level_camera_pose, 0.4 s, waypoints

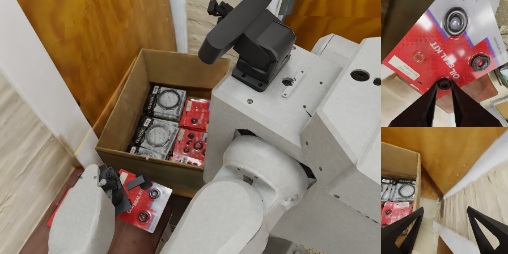R 85 767 907, -64 63 45, 27 -37 89, 89. L -201 820 222, 1 100 1, 48 1 -87, 28. Camera 979, 0 86 51, 100 0 0
R521692477436563545527463589089 L450705306501600501548501413028

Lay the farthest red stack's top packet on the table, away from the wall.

L448719295501600501550501413000
